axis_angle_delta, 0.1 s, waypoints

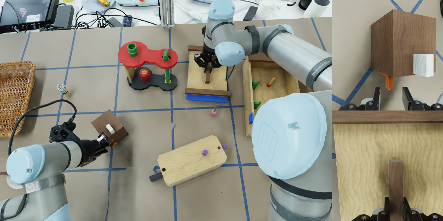R 710 -165 48, 1 0 -100, -13 -99 0, 19. L 373 228 98, 35 -28 -89, 55 -71 44, 34. Camera 174 -3 817, 41 3 -91, -3 -100 -4

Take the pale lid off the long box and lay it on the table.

right position: 0.0 0.0 -1.0; rotation: 0.98 -0.17 -0.04 0.2; gripper: 0.0
left position: 0.0 0.0 2.7; gripper: 5.4
